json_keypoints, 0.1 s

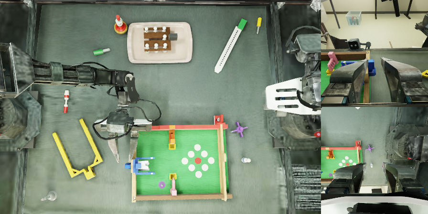R -9 -286 304, 7 -6 -100, 2 -100 6, 32. L -123 84 127, -96 2 -28, 2 100 0, 22. Camera -116 -4 858, 18 -2 -98, 0 -100 2
{"right": {"points": [-18.1, -278.7, 423.1, -10.1, -260.0, 302.0, -8.8, -312.1, 305.3]}, "left": {"points": [-8.4, 81.4, 160.9, -122.9, 105.2, 126.7, -123.9, 62.9, 126.7]}}

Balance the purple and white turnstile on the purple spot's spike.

{"right": {"points": [-60.7, -266.1, 359.6, -32.0, -251.8, 241.0, -27.6, -304.1, 247.6]}, "left": {"points": [-3.9, 94.6, 228.4, -108.4, 131.8, 178.0, -115.1, 90.6, 178.8]}}
